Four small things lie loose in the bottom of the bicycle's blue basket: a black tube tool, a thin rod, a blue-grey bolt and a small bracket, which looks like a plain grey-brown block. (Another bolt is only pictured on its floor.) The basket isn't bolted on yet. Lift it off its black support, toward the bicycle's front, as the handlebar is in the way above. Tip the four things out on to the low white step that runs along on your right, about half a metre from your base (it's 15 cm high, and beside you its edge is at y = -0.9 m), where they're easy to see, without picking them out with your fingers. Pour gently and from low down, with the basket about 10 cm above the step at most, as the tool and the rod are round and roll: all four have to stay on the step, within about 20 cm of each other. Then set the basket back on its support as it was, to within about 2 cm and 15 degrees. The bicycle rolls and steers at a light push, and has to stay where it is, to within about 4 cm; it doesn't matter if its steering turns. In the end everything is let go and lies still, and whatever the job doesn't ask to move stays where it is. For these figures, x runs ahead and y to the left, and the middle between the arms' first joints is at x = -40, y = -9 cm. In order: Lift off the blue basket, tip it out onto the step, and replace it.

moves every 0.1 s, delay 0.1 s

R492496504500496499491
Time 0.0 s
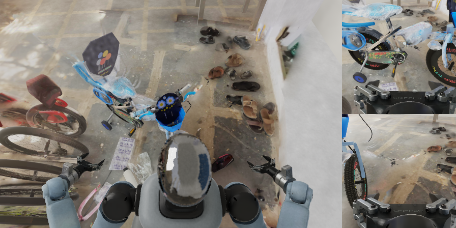C557 R622780357470557576593503535104e602739221 L396780359530558575592501462104e417741224

R484492508500492499491
R467484516500485498484
R455478522500480497488
R446474527501475496483
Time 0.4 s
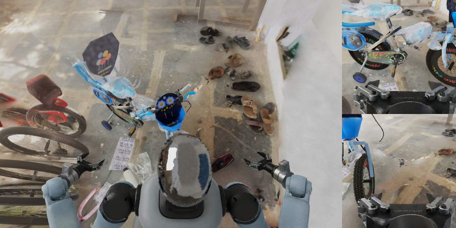C557 R613775361460558571587501549091e610736226 L396780359530558575592501462104e417741224

R444474528501474496488e554480539
R443475528501473496483e555476548
R443478527501473496488
R444481527502474497483
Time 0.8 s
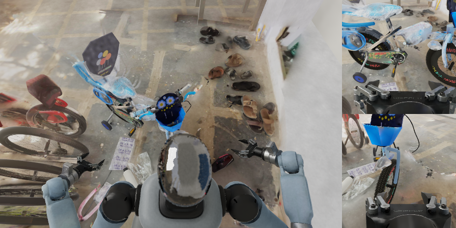C557 R590765372440560552563495578071e630728244 L396780359530558575592501462104e417741224

R445483527502474497488
R447485527502474496484
R460490522501480497489e526451567
R475495515500486497493e508484548
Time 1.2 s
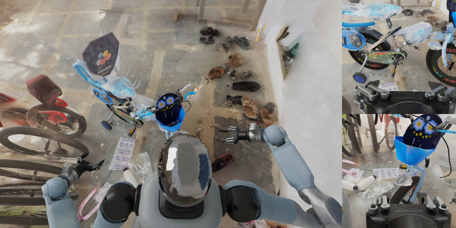C557 R566757382427561529530491595053e646713272 L396780359530558575592501462104e417741224

R485496509501492499500
R473490518503487498490
R454489524503478498490
R439483532504473500486e464548597
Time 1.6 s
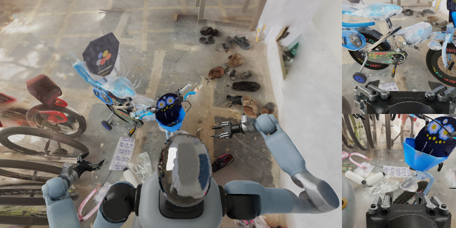C557 R556757386425564514510489599043e644716291 L396780359530558575592501462104e417741224

R443482534504474499491
R451487532504476498495
R452488529503478499500
R462492524502482499500e478462558
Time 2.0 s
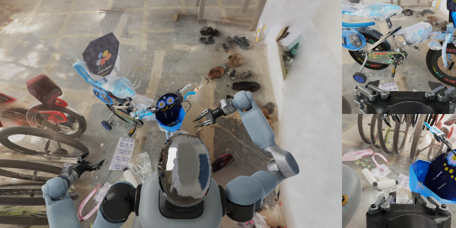C557 R529751398425565486468483593033e626726329 L396780359530558575592501462104e417741224

R472495520502486498500
R483498515501491498500
R488498509501494499500e490479519
R497500505
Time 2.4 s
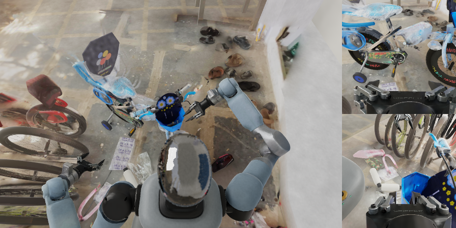C557 R520749403429566477454482587033e619716343 L396780359530558575592501462104e417741224

R499501503
R500501501
hold
hold
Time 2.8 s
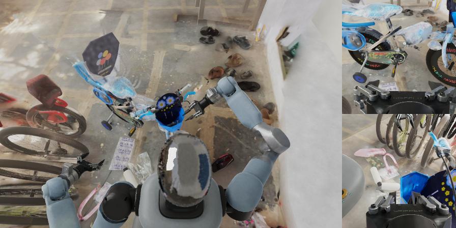C557 R520749404429567476453481586033e618713345 L396780359530558575592501462104e417741224

hold
R497504498
R494508497
R490516494
R487522493499499500500e501493501
R485523491e501491503
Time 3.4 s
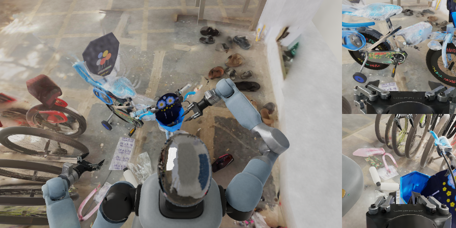C557 R517753403429566476454481587033e618714345 L396780359530558575592501462104e417741224

R487523493
R486519493
R484518492
R486515493e497496504
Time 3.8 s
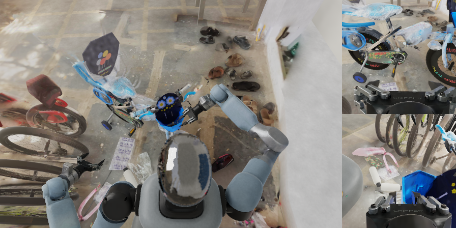C557 R511761401429566476453481586033e617713346 L396780359530558575592501462104e417741224

R488512495e498493504
R493508497
R495504498
R497502498499500500468
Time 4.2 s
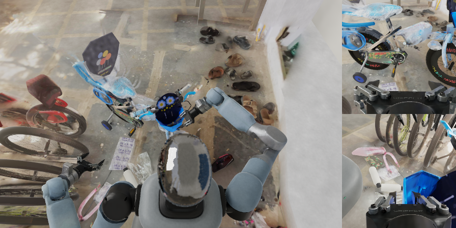C557 R507765399429566476453482586033e616712347 L396780359530558575592501462104e417741224

R499501498499500500468
R499501499500500500479
hold
hold
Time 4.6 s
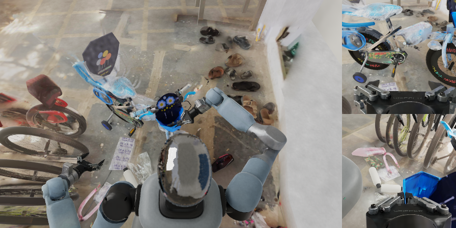C557 R507765399429566475453482586003e616712347 L396780359530558575592501462104e417741224

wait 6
R501498498
R502495496
R504487491496500498499
R504480488492500496499
R503478487490500495499e498477509
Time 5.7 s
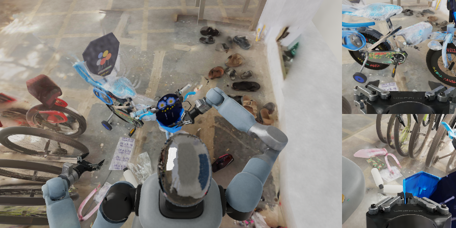C557 R508763396431567473453487587003e617711347 L396780359530558575592501462104e417741224

R502478488489500494499e495474511
R504481489488500493499
R503484490488500494499
R505494485489500495499
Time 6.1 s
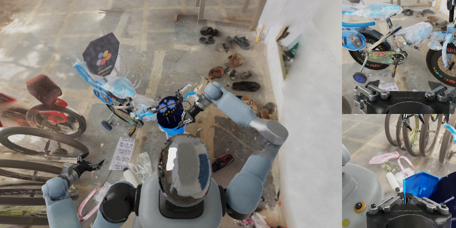C557 R510756390437568461453507588003e615704350 L396780359530558575592501462104e417741224

R508502480489500495499e502484501
R512510477492500496499e509484495
R516516478496500497499
R518514474497501499499
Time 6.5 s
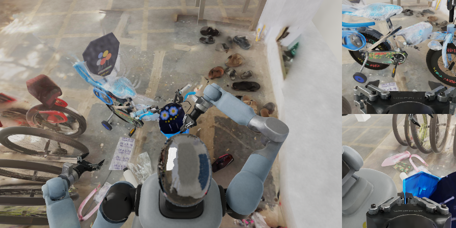C557 R514759382442566452454522586003e616700350 L396780359530558575592501462104e417741224

R519512471
R515505477e517490484
R510500484e511485490
R504496493
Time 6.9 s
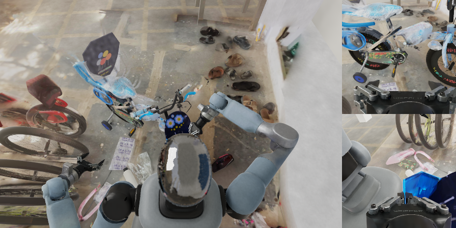C557 R521765372442565451456525586003e624699343 L396780359530558575592501462104e417741224

R501495499
R499495501
R499495501
R499496501
R499496502
R499496502
R499496502
R506496503501503500499
R513495504500507500499
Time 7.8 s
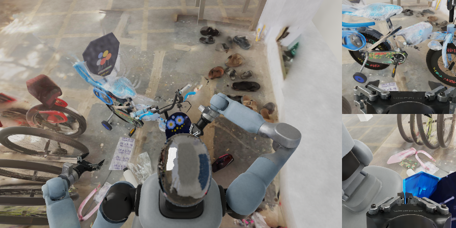C557 R522764371442566452456524587003e627697339 L396780359530558575592501462104e417741224

R528496504499516499499
R537497505499521499499
R545498504499524499499
R544498504498526500499
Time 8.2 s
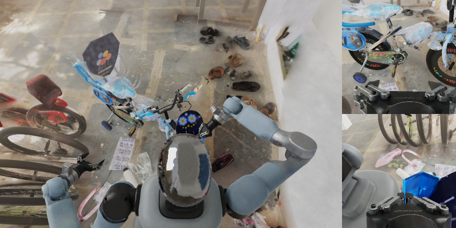C557 R535764374433567467479526594003e636695327 L396780359530558575592501462104e417741224

R544500504498526500499
R543502504498526500499
R540504504498526500499
R539507504498526500499
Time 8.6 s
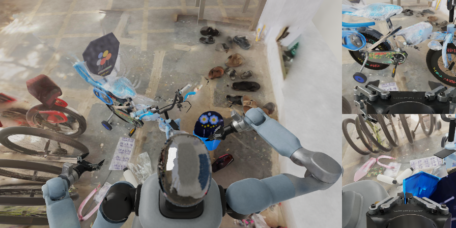C557 R553766377426567493517529594003e646693304 L396780359530558575592501462104e417741224

R537509503498526501499
R537511502497526501499
R537513501497526501499
R536513502497526501499
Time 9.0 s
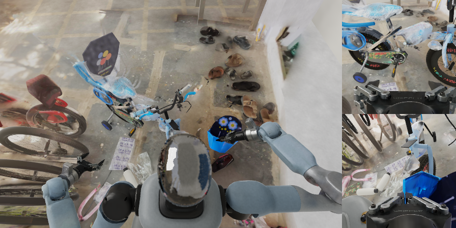C557 R572771380429566523555533577003e649689282 L396780359530558575592501462104e417741224

R535514502497526502499
R534515502498526502499
R536516502498526502499
R536515501498526502499
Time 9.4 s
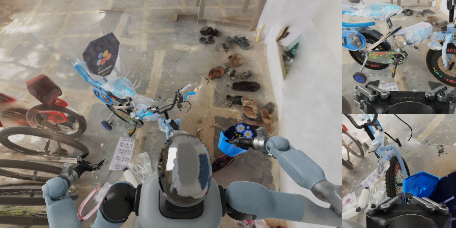C557 R585776382439566544577536552003e648685271 L396780359530558575592501462104e417741224

R536515502498526502499e496484487
R536515501498526502499e497484492
R538517499498525502499
R540516499498525502499
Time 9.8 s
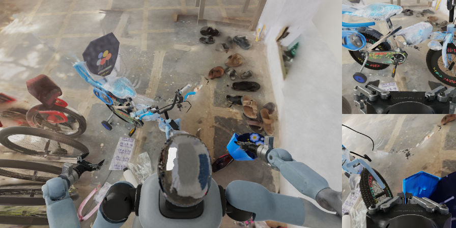C557 R601783384459566563590540517003e647681265 L396780359530558575592501462104e417741224

R542517498498526502499
R544516498498526503499
R546516495498526503499
R550516494498526502499
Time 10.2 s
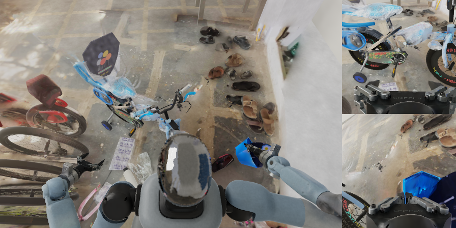C557 R619790384483568572588543480003e647679264 L396780359530558575592501462104e417741224

R553517490498526503499e501496507
R556518489498526504499e502497510
R561518485498526504499
R564517483498525504499
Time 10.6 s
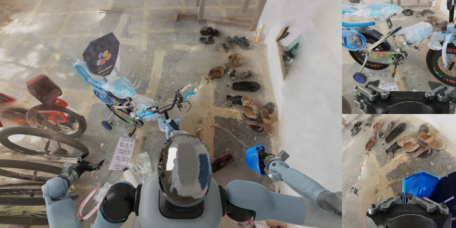C557 R641798380507570571570547447003e647679266 L396780359530558575592501462104e417741224

R566518479498525504499
R568517478499525504499
R567516476500523504499
R567515474500523504499
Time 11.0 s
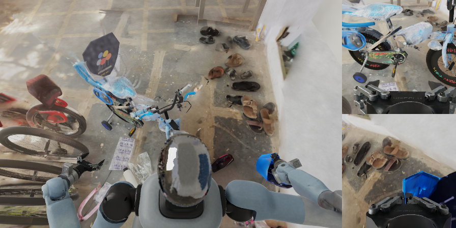C557 R667806371526574562542549424003e648680268 L396780359530558575592501462104e417741224

R567515471500523505499
R565515471501522505499
R564516468501522505499
R563516465502522505499
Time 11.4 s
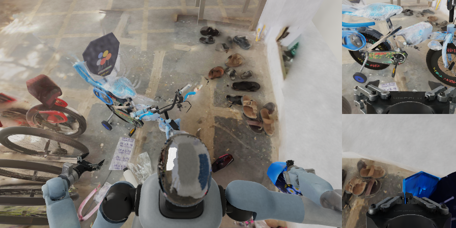C557 R692814359538577551512550414003e648684268 L396780359530558575592501462104e417741224

R564519462504526506499e489558461
R567524459505529507499e486565468
R564531454506531508499e484568477
R561529456507530508499e484563490
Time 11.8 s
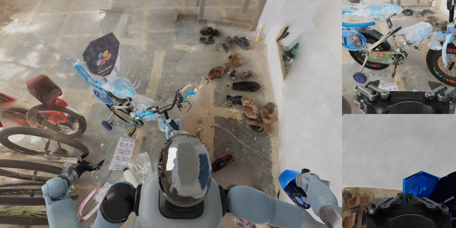C557 R715821344546580539481552417003e645700258 L396780359530558575592501462104e417741224

R556524458507527506499
R555518458507526504499
R550520456506525503499e487546515
R546520456506524503499e487545523
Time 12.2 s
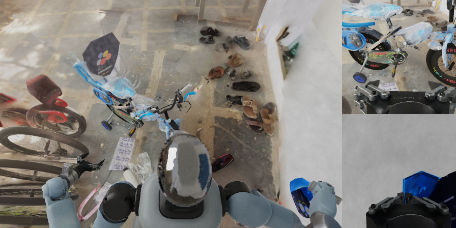C557 R736832327551582527447555435003e640721258 L396780359530558575592501462104e417741224

R537516465507521503499
R533510472506517501499
R522507481503511501499
R514506485502508501499e496513523
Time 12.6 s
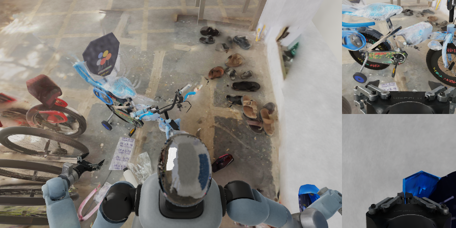C557 R750839314554582519431556455003e636734268 L396780359530558575592501462104e417741224

R508502493501504500499e496510512
R503500500502503500499
R502497503
R502497502
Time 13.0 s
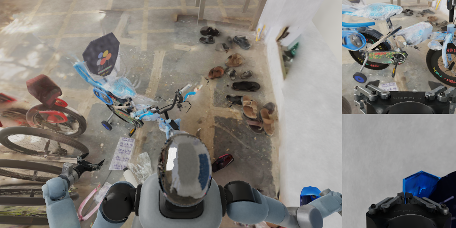C557 R752841311554583517428556459003e635737273 L396780359530558575592501462104e417741224

R502497502
R502497502
R502497501
R502498501
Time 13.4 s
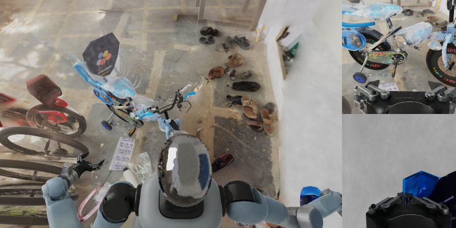C557 R752840311554582517428556459003e635737273 L396780359530558575592501462104e417741224

R502498501
R502498501
R502498502
R502498502
R503497497503503499499
R503496491505506499499
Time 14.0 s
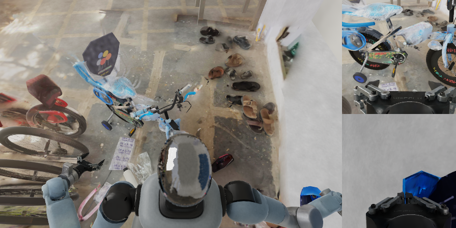C557 R752840311554582518427556461003e635737272 L396780359530558575592501462104e417741224

R503499485508510500499
R503501483511513500499e489514493
R503502481513514499499e486518494
R502503482514515500499
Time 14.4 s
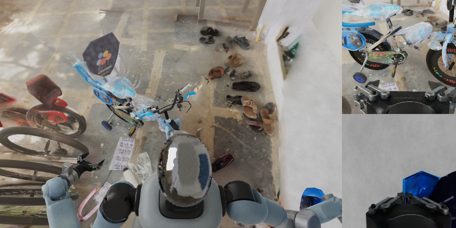C557 R753841304556580519423559478003e633740269 L396780359530558575592501462104e417741224

R504500485512512499499
R505498487511510498499
R502500486509508498499e489512497
R502500487508507498499e489513500
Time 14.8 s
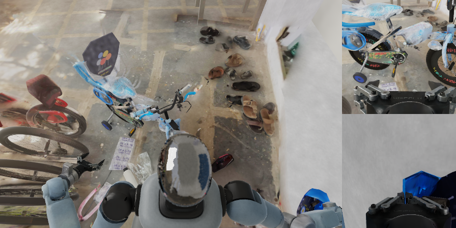C557 R753843297560577522421561500003e629744266 L396780359530558575592501462104e417741224

R504497493510507497499
R505496495509506497499
R503498492507506498499
R502498490507506498499
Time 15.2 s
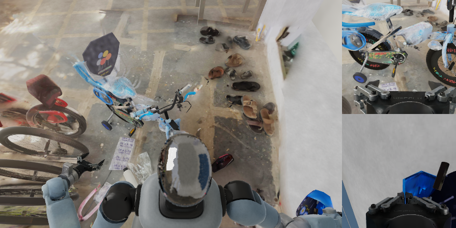C557 R754843293564573525423562516003e625748265 L396780359530558575592501462104e417741224

R502498492507505497499
R502497493507505497499e492509503
R502497495508505497499e492510504
R502497498510505497499
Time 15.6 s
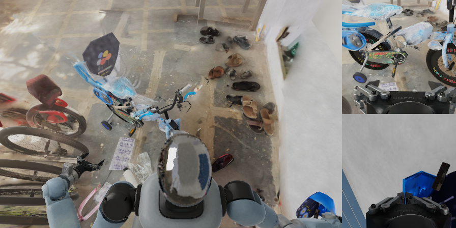C557 R754843289567569526426562526003e622751264 L396780359530558575592501462104e417741224

R502497499509505496499
R500499499508505497499
R499499502508504497499
R501495504509504496499
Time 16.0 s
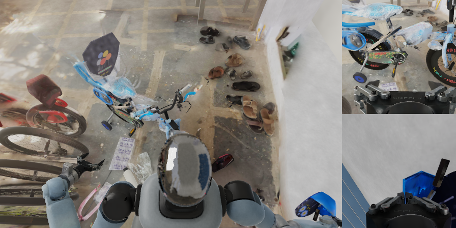C557 R753844288571563529430561538003e620753265 L396780359530558575592501462104e417741224

R501495505510504495499e492509508
R500496505510504495499e492509510
R499496506512505496499
R498496506512504496499
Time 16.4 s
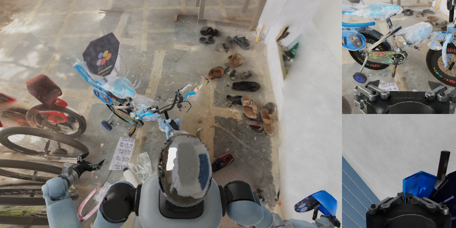C557 R753843290576555534436558550003e616757267 L396780359530558575592501462104e417741224

R499490513509503497499
R498486519506502498499
R501482521504500498499
R504482515502499498499e493507511
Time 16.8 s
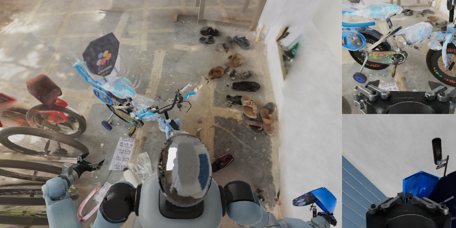C557 R750841294578550536439554558003e612761268 L396780359530558575592501462104e417741224

R504488508e497504510
R503493503
R502497501
R502497501
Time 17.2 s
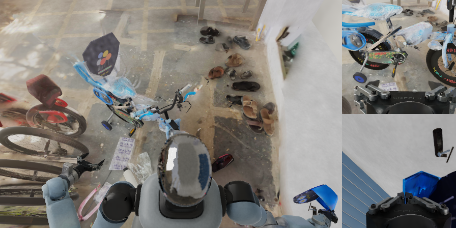C557 R751838297579549537439554558003e610762270 L396780359530558575592501462104e417741224

R502497501
R502497501
R502497501
R502497501
R501498501
hold
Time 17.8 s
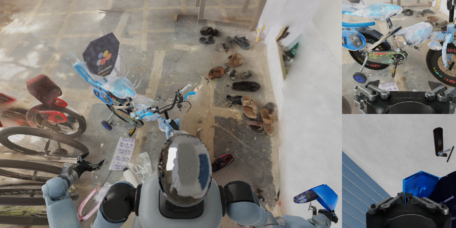C557 R751838297579549538439554558003e610762270 L396780359530558575592501462104e417741224

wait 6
R498497503497498499499
R495494505493495498499
R491488511487490496499
R488483514482486494499
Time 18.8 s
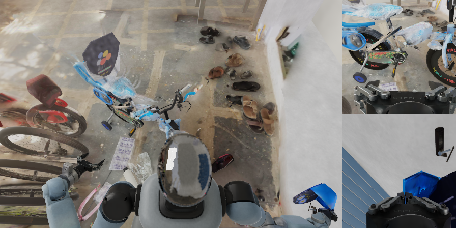C557 R750836299578550538437559551003e607764269 L396780359530558575592501462104e417741224

R485478519480483492499
R484476521479482492499
R482476525478482492499
R482475528478481492499
